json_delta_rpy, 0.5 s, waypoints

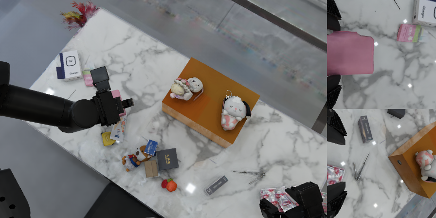R 374 -221 200, 28 41 -87, 82 -57 -1, 68. L 339 380 94, 18 24 -95, 78 -62 -1, 75. Camera 185 57 1122, 24 16 -96, 55 -83 0

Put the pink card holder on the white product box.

{"right": {"position": {"x": 0.2, "y": -0.1, "z": 0.1}}, "left": {"position": {"x": 35.7, "y": 204.0, "z": 3.9}, "rotation": {"roll": 0.4, "pitch": -0.4, "yaw": -5.8}, "grip": 0.42}}
